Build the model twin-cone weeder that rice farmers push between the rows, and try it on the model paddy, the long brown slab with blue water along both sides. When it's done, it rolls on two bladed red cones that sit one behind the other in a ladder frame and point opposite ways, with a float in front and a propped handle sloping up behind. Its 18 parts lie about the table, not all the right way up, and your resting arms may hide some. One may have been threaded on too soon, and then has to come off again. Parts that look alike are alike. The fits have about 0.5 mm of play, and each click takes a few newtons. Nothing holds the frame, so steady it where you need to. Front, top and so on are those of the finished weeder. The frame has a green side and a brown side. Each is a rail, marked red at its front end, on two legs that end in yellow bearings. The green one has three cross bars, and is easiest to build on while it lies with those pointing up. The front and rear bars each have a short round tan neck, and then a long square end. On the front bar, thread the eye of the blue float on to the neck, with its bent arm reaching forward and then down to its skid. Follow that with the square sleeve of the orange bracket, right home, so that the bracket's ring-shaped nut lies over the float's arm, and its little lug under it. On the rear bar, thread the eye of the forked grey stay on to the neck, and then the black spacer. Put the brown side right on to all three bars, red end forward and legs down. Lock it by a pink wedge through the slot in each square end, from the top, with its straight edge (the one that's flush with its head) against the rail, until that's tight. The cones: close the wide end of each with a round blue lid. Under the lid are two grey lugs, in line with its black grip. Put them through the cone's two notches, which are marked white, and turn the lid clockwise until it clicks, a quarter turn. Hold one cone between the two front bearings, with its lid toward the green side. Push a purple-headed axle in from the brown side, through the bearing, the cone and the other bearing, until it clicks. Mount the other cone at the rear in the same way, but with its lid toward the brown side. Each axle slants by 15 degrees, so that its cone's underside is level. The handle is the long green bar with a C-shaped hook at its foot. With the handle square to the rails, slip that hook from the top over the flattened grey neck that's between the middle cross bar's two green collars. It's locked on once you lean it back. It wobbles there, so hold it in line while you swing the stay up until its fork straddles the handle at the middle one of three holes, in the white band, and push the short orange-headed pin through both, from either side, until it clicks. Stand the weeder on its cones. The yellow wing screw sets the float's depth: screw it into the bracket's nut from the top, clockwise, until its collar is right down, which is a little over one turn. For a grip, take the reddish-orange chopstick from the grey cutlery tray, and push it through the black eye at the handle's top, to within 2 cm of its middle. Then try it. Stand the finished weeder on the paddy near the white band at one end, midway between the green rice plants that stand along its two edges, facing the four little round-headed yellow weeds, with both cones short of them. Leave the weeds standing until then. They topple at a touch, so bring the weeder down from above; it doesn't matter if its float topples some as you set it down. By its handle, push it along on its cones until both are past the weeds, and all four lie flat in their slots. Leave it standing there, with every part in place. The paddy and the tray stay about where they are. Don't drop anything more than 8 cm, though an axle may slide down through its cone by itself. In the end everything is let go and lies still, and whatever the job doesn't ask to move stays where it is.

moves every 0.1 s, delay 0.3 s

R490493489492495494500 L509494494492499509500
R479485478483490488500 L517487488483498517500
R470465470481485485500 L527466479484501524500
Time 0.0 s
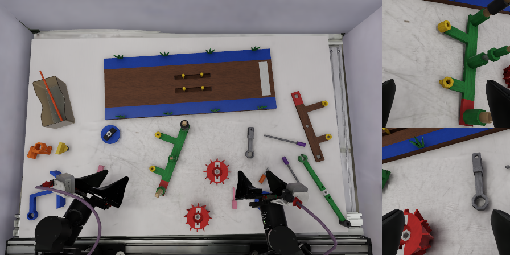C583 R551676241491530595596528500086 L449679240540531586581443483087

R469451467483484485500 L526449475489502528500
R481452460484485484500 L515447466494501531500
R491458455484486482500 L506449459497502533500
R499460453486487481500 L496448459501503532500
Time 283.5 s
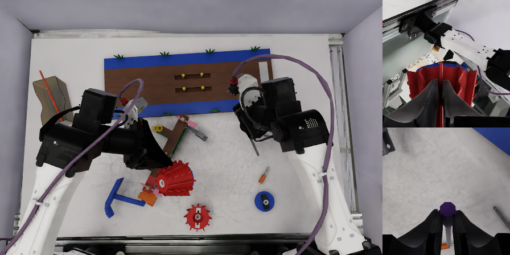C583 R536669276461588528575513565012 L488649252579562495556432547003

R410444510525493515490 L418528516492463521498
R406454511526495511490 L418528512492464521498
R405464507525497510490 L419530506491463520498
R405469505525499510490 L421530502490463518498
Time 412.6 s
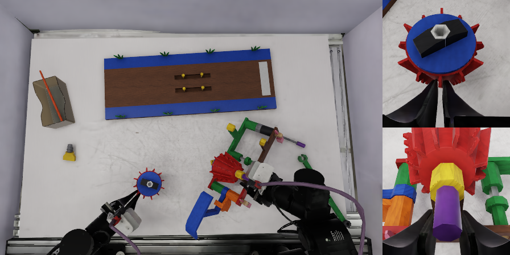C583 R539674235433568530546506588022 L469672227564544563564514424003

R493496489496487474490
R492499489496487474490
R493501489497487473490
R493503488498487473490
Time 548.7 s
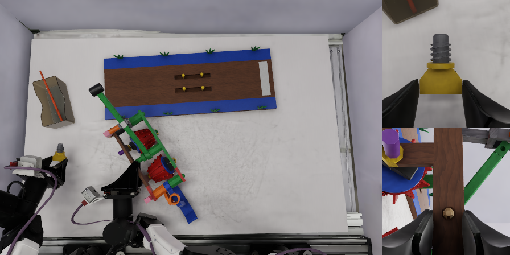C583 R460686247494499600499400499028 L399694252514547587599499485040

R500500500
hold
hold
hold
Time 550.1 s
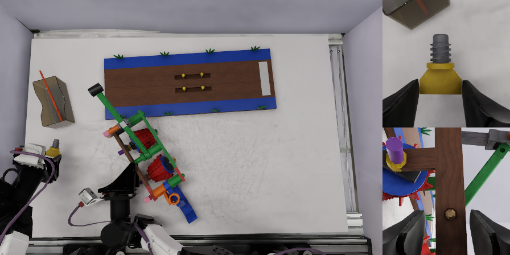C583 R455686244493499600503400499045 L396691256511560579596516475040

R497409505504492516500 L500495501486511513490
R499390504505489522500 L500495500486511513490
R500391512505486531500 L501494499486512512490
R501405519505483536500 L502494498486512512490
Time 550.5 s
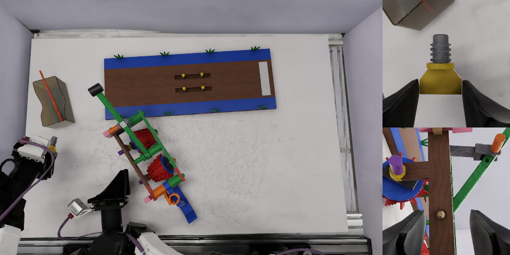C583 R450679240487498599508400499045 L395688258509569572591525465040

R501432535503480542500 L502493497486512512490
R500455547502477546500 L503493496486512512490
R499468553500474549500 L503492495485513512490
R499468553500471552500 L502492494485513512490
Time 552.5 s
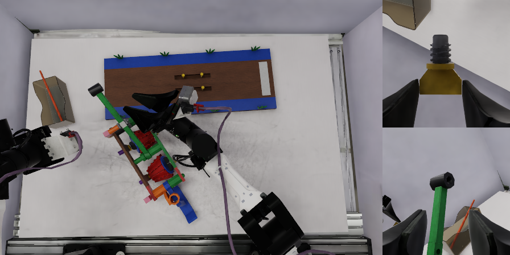C583 R468648286423459549526550583042 L402670258495595532533532411040

R471535490484458502500 L566497487490529521490
R468552490483460497500 L566495483491530522490
R475547489488469496500 L562493478494530524490
R482531488494478497500 L559491476496530525490
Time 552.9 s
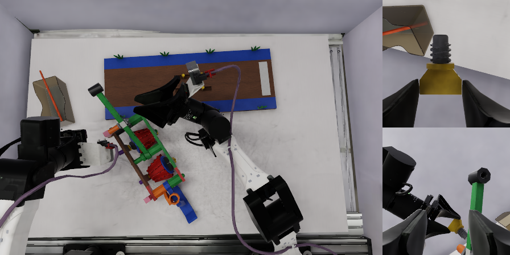C583 R468648285413454519480568571042 L424669258489596527499527404040

R489510488500487499500 L557490472498530526490
R495493490504494500500 L555488470500531526490
R498486494506498501500 L553486466503531526490
R499487496506500501500 L551483464505531526490
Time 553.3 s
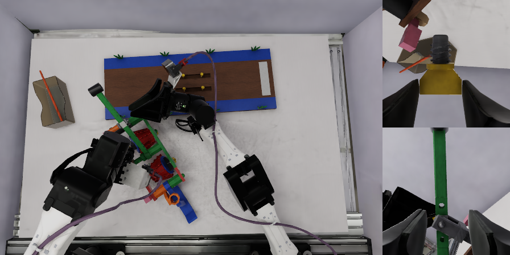C583 R461665283408460502466579551042 L448668252482594530462522410040

R499487497506501502500 L549481461508531525490
R499487498507502502500 L547480459510532525490
R500487498507502502500 L543479456512532524490
R499488498506502502500 L541478454514531522490
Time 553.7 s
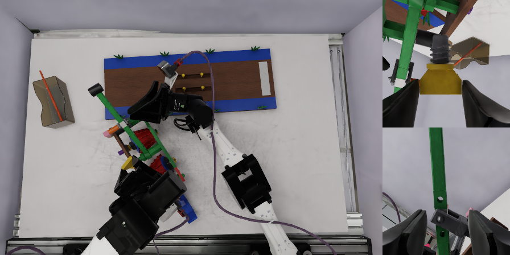C583 R461665282408460499465580549042 L469665241478588542430516430040

R500488498506502502500 L533480458513527519490
R500488498504501502500 L527482463512524517490
R501489499503501502500 L517490476510516513490
R501489500 L510496486509511510490
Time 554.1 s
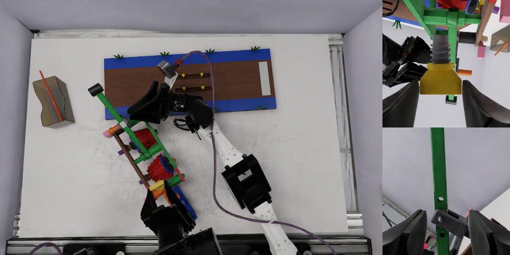C583 R461665282408460498465578551042 L485662228483581556411512457040

R501490500 L502503495507506510490
R501491501 L496510500505503510490
R501491501 L494509501504502510490
R501492501 L495506501504502509490
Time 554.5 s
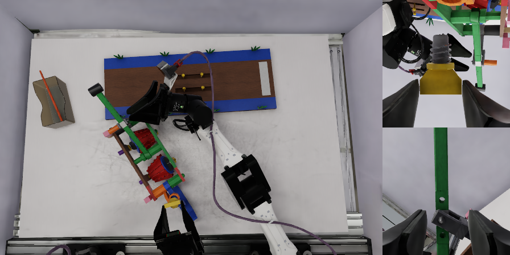C583 R460664282409459498465577554042 L492660219490576564404509474040

R501493501 L496501502504502508490
R501496501 L496500502504502508490
L496500501504502508490
R500502501 L495500501504502508490
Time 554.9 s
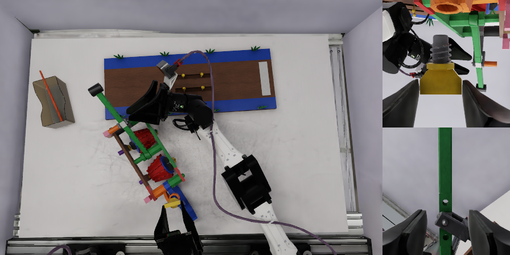C583 R460663282409459497464576554042 L492662219488576564404507474040

R500503501 L495500501503502508490
R500503501 L496501501502501507490
R500503501 L496500500501500505490
R500503501 L497499500500500503490
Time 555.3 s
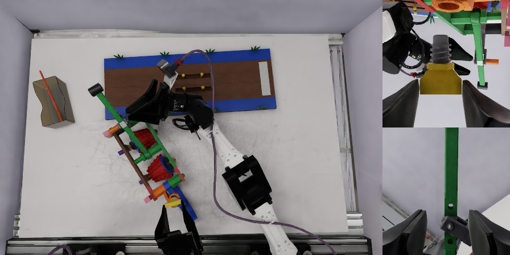C583 R460662282409458498464575555042 L492662219488574566403506475040

R500503501 L498498499
R500503501 L499498500
R500503501
R500503500 L501498500
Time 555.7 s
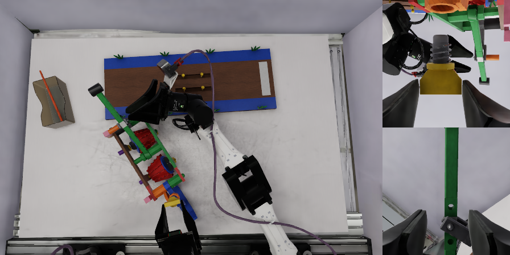C583 R460661282409458498464575555042 L491663219484573567403501476040

R500503500 L501498500
R500503501 L501498500
R500503501
R500503501
R500503501
R500503500
R500503501
R500503501
R500502501
R500503500
R500502500
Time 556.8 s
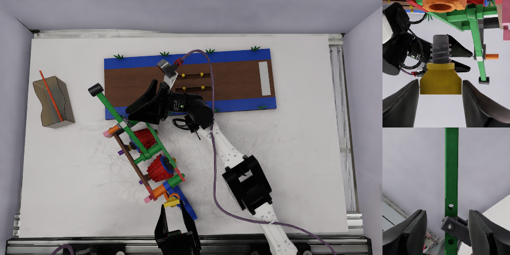C583 R461661282409458498464576554042 L491663219484573567403501476040

R500502500
R489501503498500498490 L500502500
R480499505497500498490 L501503500
R474498507496501498492 L501504499
R473504505496501497500 L501505499
R475518504494500496500 L501506500
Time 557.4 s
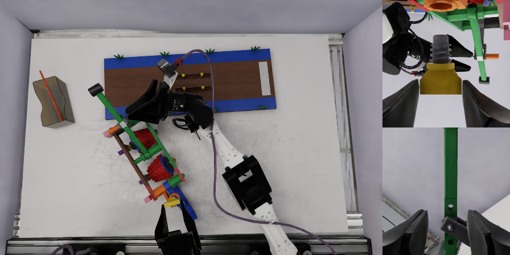C583 R460660282409458498464576554036 L491662219484573567403501476040

R479527504494500496500 L501507500
R484526505496500497500 L500507500
R486523503497501497500 L500508499
R486518500499500498500 L499509499
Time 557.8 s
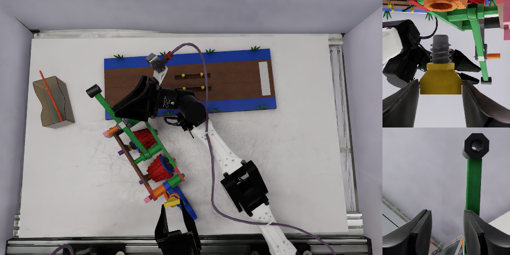C583 R454653282410457497462575554032 L491662219484573567403501476040

R486516498 L499509499
R487516497500500499467 L498511499
R489519499499500498467 L497514499
R491522500499500498478 L497513499
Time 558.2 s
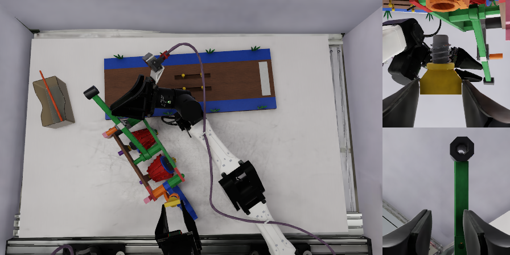C583 R452653282410457497463576553032 L492663220485573567403502476040

R493522501 L497511499
R494523502 L498508499
R494523502 L498508499
R494521502 L497508499
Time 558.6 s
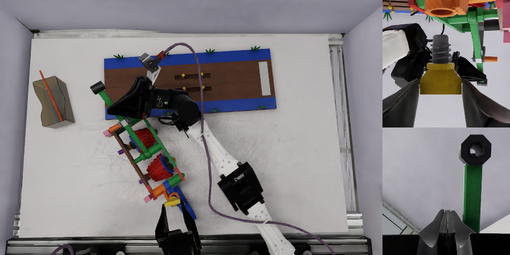C583 R450652282410457497462575554000 L491664220484573567403501476040

R496515500 L498507499
R497509499 L499504499
R498505499
R499504499
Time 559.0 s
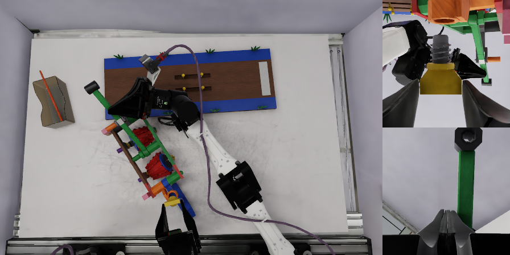C583 R450656282410457498463576554000 L491666219484573567403500476040

R499504499
R499504499
R499504499
R499504499
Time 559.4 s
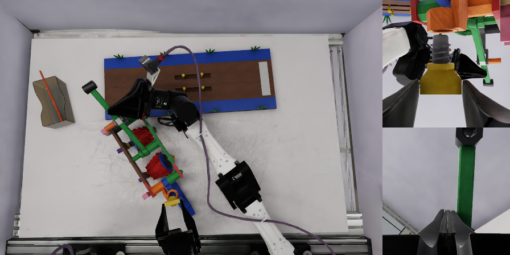C583 R449656282409458497463576554000 L491666219484573567403501476040

R499504499
R499504499
R499504499
R499504499
R500504500
R500504500
R500503500
R500503500
R500503500
R500502500
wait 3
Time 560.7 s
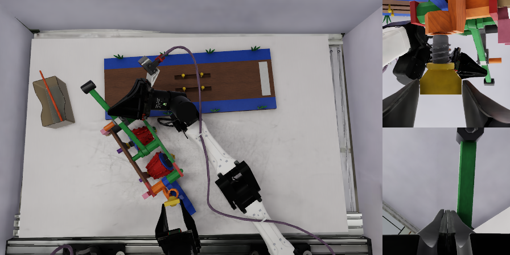C583 R449658282409458497464576553000 L491666219484573567403501476040

R501498500
R504497500 L499498500
R507495500 L499497500
R509494499 L499495500
R510491499 L500494500
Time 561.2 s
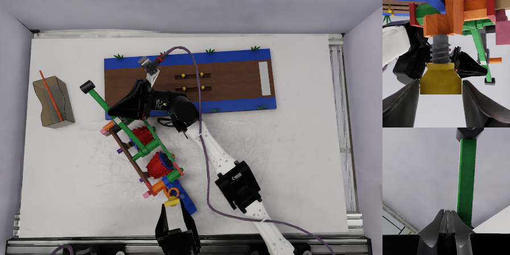C583 R449658282409459497464576553000 L491666219484573567403501476040

R511490498 L501493500
R512488497 L501492500
R514487498504500501500 L501492501
R517482497505500502500 L502492501
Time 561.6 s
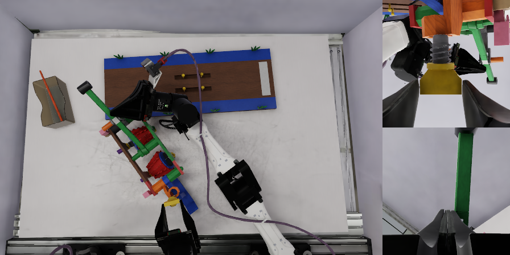C583 R450660282409458499464577552000 L491665219485573567403501476040

R520469499508501505500 L502493501
R522463500510502507500 L502493501
R521455501511502508500 L502493501
R520454501511502508514 L502493500
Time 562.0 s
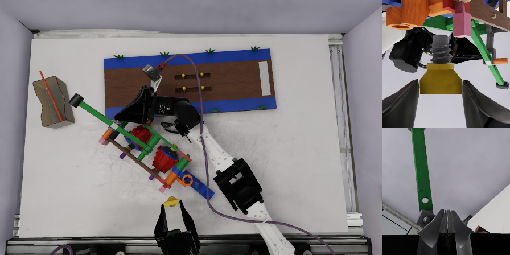C583 R451671280406465499469584545000 L491665219484573567403501476040

R519453501510502508507 L502494500
R518454502510502508520 L501497500
R517457503509502508512 L500500500
R515456503509502508530
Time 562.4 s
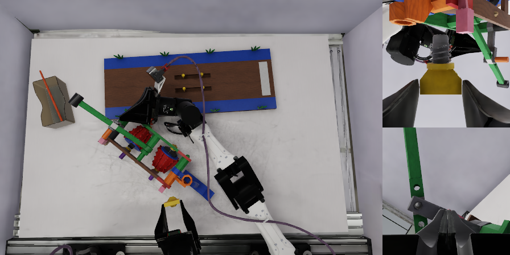C583 R453672281406465499469583546005 L491664219485573567403502476040

R513458502509501507519 L500502500
R512460503509501507531 L501502500
R510463503508501506519 L501502500
R509463502508501506514 L501502500
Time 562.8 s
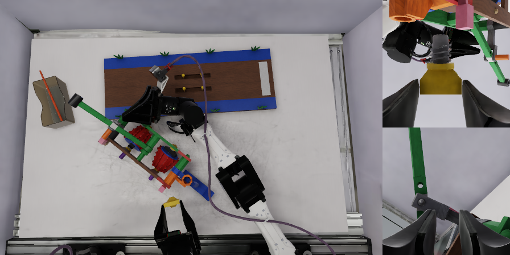C583 R455672282407464499468582547037 L491663219485573567403502476040

R509467503506501506500 L501502500
R509467503506502506500 L501502500
R509467503506502506500 L501502500
R509467503506502506500 L501502500
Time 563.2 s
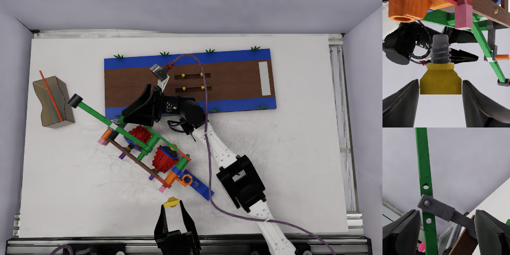C583 R455671282407464498467581548055 L491663219485573567403501476040

R509467503506502506500
R509468503506502506500
R508469502506502506500
R507473502506502505500
R505478501504501504500
R502482500503501503500
R500486499
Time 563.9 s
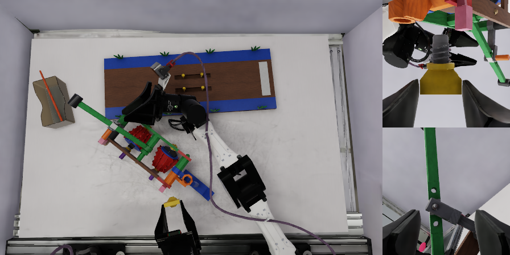C583 R457667282408461498465579551055 L491663219484573567403501476040

R499491499
R499498500
R498504501
R498507501
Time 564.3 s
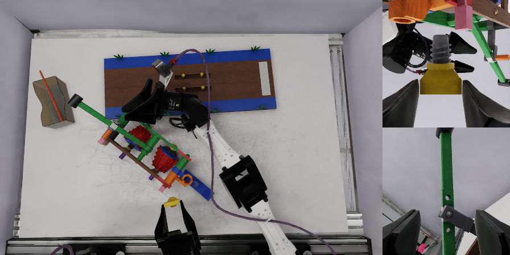C583 R457662282409458497463576554055 L491663219484573567403501476040

R498508501
R498508500
R498508500
R498507500
R498507501
R499507501
R499507501
R499507501
R499507501
R505519506500500488500 L490491499500503501490
R511532510501500477500 L480482498500506503490
R523535506501498472500 L470475497500508502490
R537520502504496472500 L462469497500509502490
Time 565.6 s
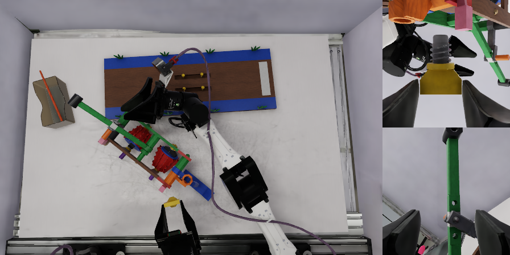C583 R457662283409458498464576554055 L491663219484573567403501476040

R544501493505495479500 L462471497500508501490
R543494485504494485500 L466477497500507502490
R538499479499494489500 L477489499500505503490
R533509476494495491500 L485496500500504505490
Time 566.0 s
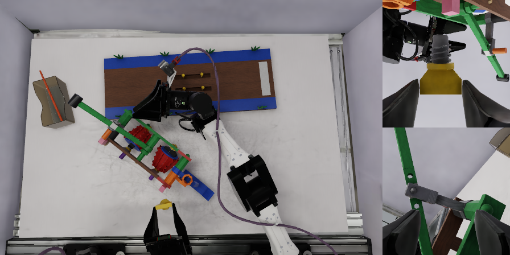C583 R463675286402482500485586549055 L485657218490573568402504481040

R529518476487497492500 L491500500500502504490
R528519477483500494500 L493501501500502504490
R526514477480502497500 L493500501500501503490
R524508477479505500500 L493500501500501503490
